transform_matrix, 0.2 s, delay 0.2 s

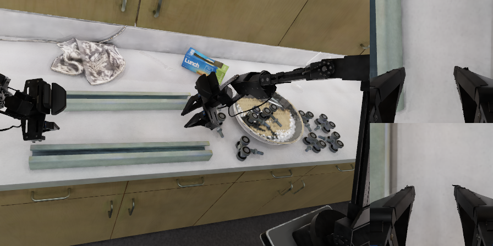R 475 -208 85, 19 48 -86, 98 -12 15, 41. L 541 167 78, 30 -54 -78, -89 14 -44, 51. Camera 29 193 710, 51 -46 -73, -37 -88 30
right matrix: 0.032 0.981 0.189 0.475 0.868 -0.121 0.482 -0.208 0.496 0.149 -0.856 0.085; gripper: 0.041
left matrix: -0.345 -0.890 0.299 0.541 -0.827 0.138 -0.544 0.167 0.443 -0.436 -0.784 0.078; gripper: 0.051

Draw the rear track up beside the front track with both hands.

right matrix: -0.069 0.938 0.339 0.565 0.884 -0.100 0.457 -0.226 0.463 0.331 -0.822 0.083; gripper: 0.043
left matrix: -0.409 -0.766 0.496 0.596 -0.829 0.085 -0.552 0.157 0.381 -0.637 -0.670 0.069; gripper: 0.052
